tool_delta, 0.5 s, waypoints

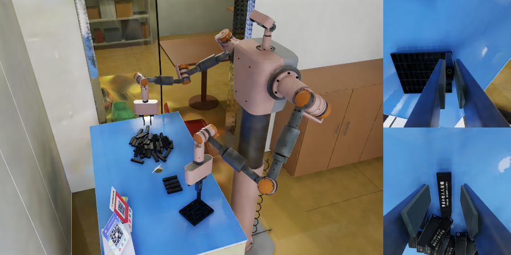R -282 1099 1657, 0 100 0, 100 0 3, 34. L 32 1059 1042, 0 100 -1, 75 0 67, 9. Camera 1141, 0 56 83, 100 0 0

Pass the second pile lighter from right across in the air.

R500500500500500500499 L498498467483504482520
